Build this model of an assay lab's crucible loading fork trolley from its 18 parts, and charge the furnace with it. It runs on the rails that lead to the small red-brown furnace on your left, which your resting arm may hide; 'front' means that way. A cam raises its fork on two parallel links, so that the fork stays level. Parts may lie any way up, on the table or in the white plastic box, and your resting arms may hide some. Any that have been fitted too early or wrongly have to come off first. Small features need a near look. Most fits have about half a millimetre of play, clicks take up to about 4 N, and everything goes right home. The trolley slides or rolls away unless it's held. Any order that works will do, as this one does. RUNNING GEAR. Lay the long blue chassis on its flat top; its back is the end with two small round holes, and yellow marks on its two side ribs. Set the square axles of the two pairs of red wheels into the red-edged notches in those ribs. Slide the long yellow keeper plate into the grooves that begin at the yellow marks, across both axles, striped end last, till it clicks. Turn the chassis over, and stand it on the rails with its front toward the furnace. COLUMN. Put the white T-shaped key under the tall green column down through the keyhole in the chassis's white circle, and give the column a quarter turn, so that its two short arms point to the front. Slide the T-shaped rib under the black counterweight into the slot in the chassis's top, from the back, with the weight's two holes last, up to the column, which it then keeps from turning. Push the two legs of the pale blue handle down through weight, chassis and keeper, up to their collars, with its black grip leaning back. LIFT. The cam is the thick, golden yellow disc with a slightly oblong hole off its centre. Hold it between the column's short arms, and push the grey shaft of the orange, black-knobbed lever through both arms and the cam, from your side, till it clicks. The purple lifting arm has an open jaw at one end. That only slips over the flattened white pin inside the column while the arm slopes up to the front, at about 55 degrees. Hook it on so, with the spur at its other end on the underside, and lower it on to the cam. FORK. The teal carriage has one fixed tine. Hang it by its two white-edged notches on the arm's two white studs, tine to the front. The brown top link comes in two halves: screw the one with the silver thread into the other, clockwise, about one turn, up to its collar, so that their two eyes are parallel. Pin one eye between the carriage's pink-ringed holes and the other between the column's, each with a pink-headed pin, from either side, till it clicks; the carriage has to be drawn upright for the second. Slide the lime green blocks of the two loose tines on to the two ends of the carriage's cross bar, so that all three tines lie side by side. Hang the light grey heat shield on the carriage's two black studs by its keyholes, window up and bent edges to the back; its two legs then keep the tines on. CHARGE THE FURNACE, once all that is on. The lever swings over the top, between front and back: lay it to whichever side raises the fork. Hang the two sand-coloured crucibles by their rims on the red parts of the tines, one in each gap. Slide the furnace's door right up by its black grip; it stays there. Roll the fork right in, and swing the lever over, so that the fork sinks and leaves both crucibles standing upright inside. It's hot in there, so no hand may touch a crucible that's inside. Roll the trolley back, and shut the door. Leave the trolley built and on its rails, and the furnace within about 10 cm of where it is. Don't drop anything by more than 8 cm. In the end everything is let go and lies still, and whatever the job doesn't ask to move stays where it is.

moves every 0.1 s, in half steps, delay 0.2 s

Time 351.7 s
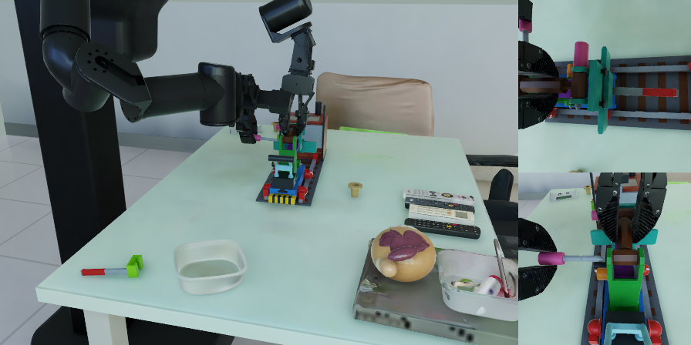C522 R495602562517572567483569430016e425545463 L521602565488599491597510477019e510499636

hold
hold
R500500500500502496490
R500500500500506494490
R499502498498508494490
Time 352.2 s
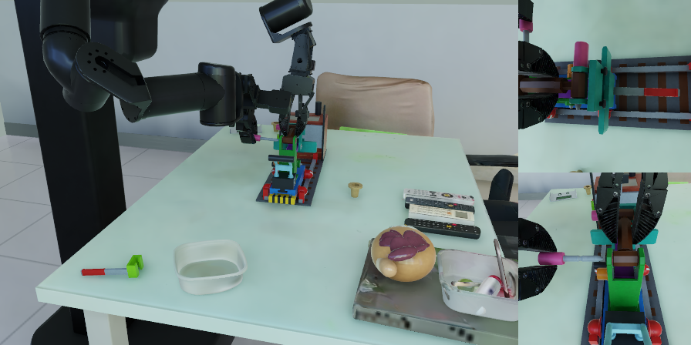C522 R495602562518572567484570430016e424545463 L521602565488599491597510477019e510499635

R499502498497508493490
R499500498498504494490
hold
R509500496
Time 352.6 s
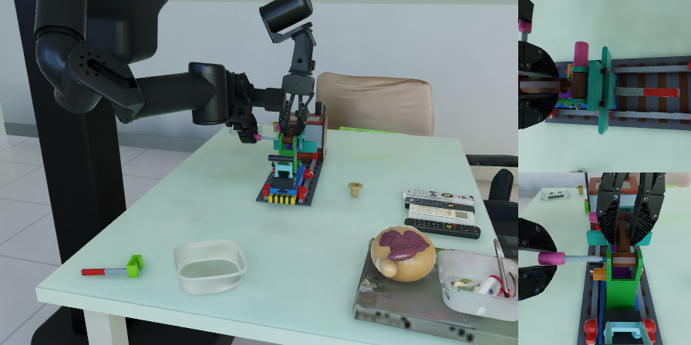C522 R495602562524572565483569430016e421546463 L521602565488599491597510478019e510499635

R515502494
R514500497
R512500497
R514500497
